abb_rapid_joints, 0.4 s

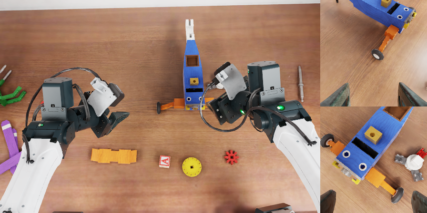R joints 9 77 52 -30 -17 -22, 330 -145 160, 50 38 -78, 59 -81 -1, 77. L joints -3 73 45 -25 39 37, 305 125 168, 43 -66 -62, -81 -58 5, 50. Camera 24 20 904, 36 0 -93, -3 -100 -1
T_ROB_R: MoveAbsJ [9.2,76.6,52.2,-30.4,-16.6,-21.8], vmax, fine, tool0;
T_ROB_R: g_MoveTo 77.0;
T_ROB_L: MoveAbsJ [-3.1,72.8,44.5,-24.5,39.3,36.8], vmax, fine, tool0;
T_ROB_L: g_MoveTo 50.0;

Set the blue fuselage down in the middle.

T_ROB_R: MoveAbsJ [17.5,76.8,50.8,-24.5,-0.9,-1.7], vmax, fine, tool0;
T_ROB_R: g_MoveTo 82.0;
T_ROB_L: MoveAbsJ [2.0,64.7,44.4,-34.0,31.9,30.3], vmax, fine, tool0;
T_ROB_L: g_MoveTo 50.5;
